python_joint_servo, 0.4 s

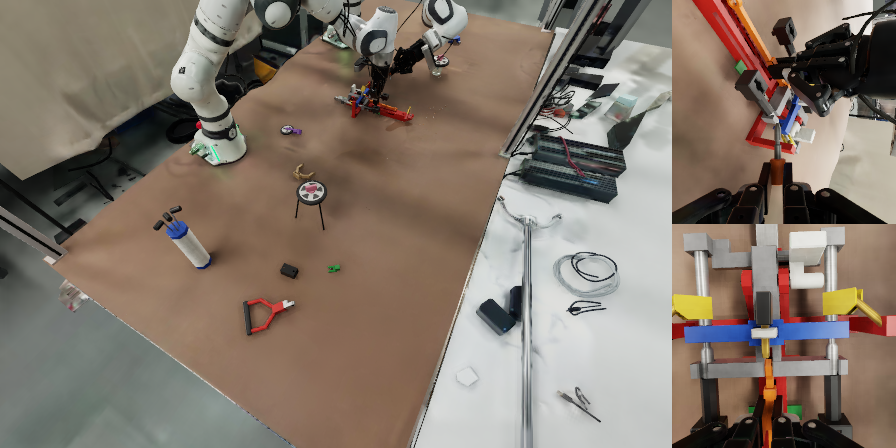R joints 28 39 26 -99 -21 132 -117, 405 3 53, -2 -1 -100, -4 100 -1, 10. L joints -11 34 -13 -109 -48 106 50, 406 143 116, -59 -62 -52, -35 -38 86, 13. Camera 855 -1124 852, -29 49 -82, 87 49 -2
right.servo_j([0.487, 0.674, 0.457, -1.734, -0.369, 2.311, -2.044])
right.gripper.move(0.010)
left.servo_j([-0.194, 0.587, -0.222, -1.911, -0.834, 1.852, 0.871])
left.gripper.move(0.013)

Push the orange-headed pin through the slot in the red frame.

right.servo_j([0.559, 0.595, 0.393, -1.850, -0.504, 2.434, -1.887])
right.gripper.move(0.000)
left.gripper.move(0.000)
